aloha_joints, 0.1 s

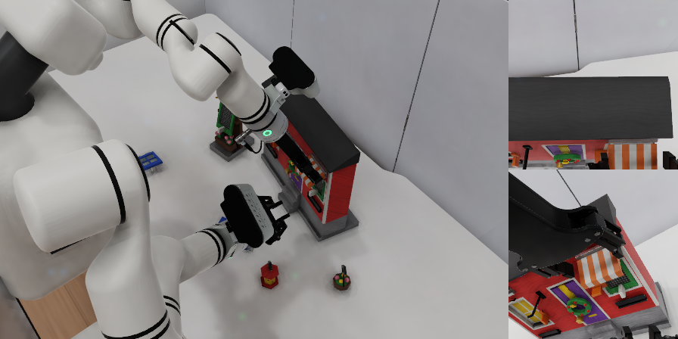R joints -4 105 -155 -105 -59 47 120, 344 -112 142, 86 21 -46, -5 -87 -50, 22. L joints -96 -112 -46 -64 -47 78 101, 415 -98 207, 50 -10 -86, -20 -98 0, 61. Camera -104 -627 989, 41 54 -73, 80 -60 0
[-1.674, -1.951, -0.803, -1.125, -0.813, 1.368, 1.766, 0.99, -0.073, 1.828, -2.707, -1.840, -1.024, 0.817, 2.089, 0.35]

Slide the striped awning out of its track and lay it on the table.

[-1.664, -1.970, -0.791, -1.078, -0.803, 1.328, 1.786, 1.00, -0.073, 1.828, -2.707, -1.840, -1.024, 0.817, 2.089, 0.35]
